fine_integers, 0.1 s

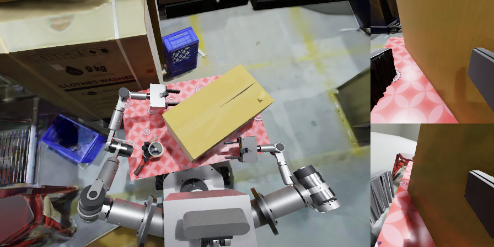R 217 -179 134, 2 100 -5, 96 0 29, 72. L 538 80 186, -1 -97 -25, -100 0 3, 72. Camera 103 65 1116, 28 -2 -96, -7 -100 0
21719,-17906,13426,-11044,-14603,-14037,7162,53780,7977,18576,14025,-13653,10560,7200

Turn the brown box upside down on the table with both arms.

22186,-19212,13210,-10959,-14657,-14229,7171,53681,8963,18370,13978,-13608,10608,7200
